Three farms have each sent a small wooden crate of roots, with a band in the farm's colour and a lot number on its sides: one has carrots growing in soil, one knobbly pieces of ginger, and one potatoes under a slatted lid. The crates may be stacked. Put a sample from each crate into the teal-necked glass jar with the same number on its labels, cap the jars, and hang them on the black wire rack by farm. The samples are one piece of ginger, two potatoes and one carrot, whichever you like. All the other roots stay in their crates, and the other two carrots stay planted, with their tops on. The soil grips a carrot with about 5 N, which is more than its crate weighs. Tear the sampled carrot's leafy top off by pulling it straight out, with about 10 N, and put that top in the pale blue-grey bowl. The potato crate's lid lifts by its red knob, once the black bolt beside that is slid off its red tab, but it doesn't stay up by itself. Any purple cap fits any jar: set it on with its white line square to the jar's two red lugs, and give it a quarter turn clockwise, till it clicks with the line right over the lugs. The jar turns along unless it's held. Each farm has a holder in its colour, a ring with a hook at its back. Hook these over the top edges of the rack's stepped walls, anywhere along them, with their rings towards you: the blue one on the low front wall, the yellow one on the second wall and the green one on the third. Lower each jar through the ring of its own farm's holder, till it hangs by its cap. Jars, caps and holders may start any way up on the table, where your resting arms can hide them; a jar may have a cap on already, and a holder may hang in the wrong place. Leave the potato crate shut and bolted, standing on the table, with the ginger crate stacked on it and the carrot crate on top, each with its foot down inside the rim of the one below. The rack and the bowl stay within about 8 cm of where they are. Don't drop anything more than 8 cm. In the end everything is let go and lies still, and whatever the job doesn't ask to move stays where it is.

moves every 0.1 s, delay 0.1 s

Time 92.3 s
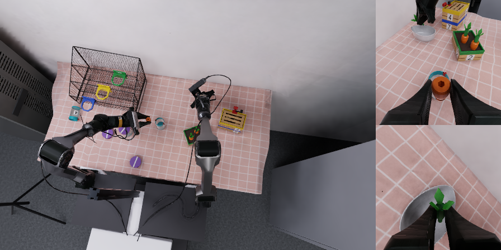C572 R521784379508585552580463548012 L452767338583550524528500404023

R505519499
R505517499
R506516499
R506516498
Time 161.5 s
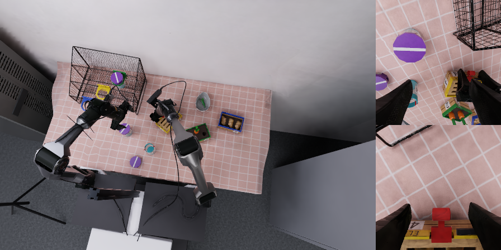C572 R462792360476595522563498577076 L428760341525597507544482588077

hold
hold
hold
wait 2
R500499500500500500460
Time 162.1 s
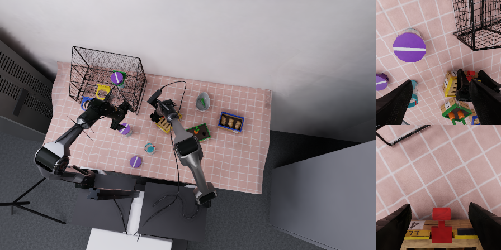C572 R462792360476595522564498577076 L428760341525597507544482588077

R500499500500500500460
R500499500500500500460
R500499500500500500460
R500499500500500500471
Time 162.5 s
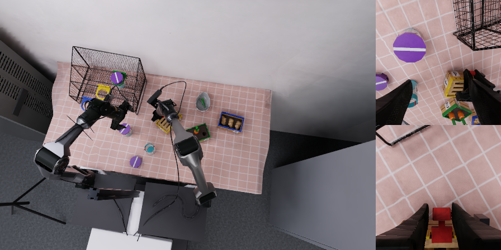C572 R462792360476595522564498577021 L428760341525597507544482588077

R500499500500500500480
R500499500500500500480
R500499500500500500480
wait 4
R502487500503500504490 L500500500500500500463
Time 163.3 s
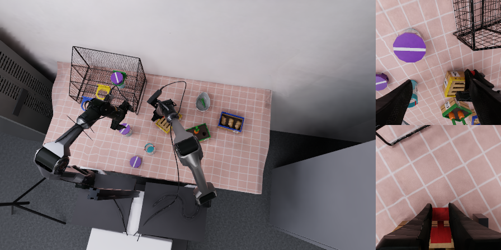C572 R462792360476595522563498577021 L428760341525597507544482588077

R504475499506500508490 L500500500500500500462
R508464495510500511490 L514502504500501500477
R513461494511501513490 L528504508500503500500
R512468494510501511490 L532505509
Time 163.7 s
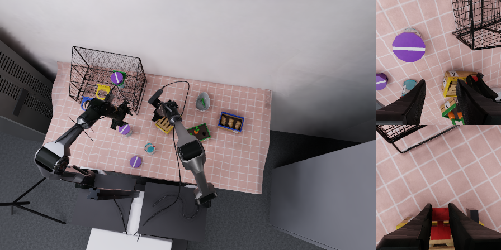C572 R463781357465589530563499578021 L433760343525597507545482587041

R514475493508501510490 L536508510499503500500
R515479492508501509490 L539509512500503500500
R517479490508501509490 L543510513500503500500
R513486494506501507490 L531509509
